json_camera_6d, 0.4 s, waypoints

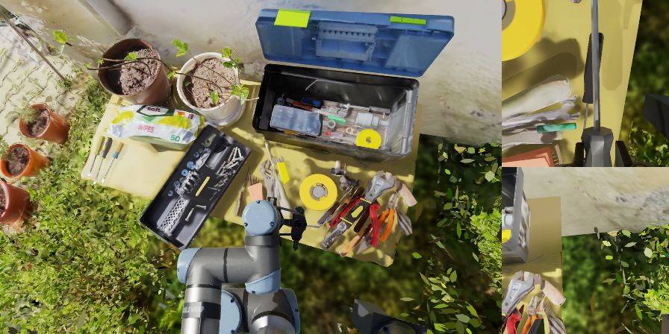R 542 119 625, 21 -29 93, 97 21 -15, 88. L 65 167 970, 15 20 97, -13 97 -19, 27. Camera 1118, -11 -20 -97
{"right": {"position": [0.542, 0.119, 0.625], "rotation": [0.153, -0.933, -0.327, 0.965, 0.211, -0.153], "gripper": 0.088}, "left": {"position": [0.065, 0.167, 0.970], "rotation": [0.981, 0.094, -0.171, -0.125, 0.975, -0.186], "gripper": 0.027}}

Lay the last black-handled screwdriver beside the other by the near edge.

{"right": {"position": [0.542, 0.119, 0.625], "rotation": [0.153, -0.933, -0.327, 0.965, 0.211, -0.153], "gripper": 0.088}, "left": {"position": [0.066, 0.195, 1.045], "rotation": [0.953, 0.229, -0.198, -0.263, 0.950, -0.167], "gripper": 0.000}}
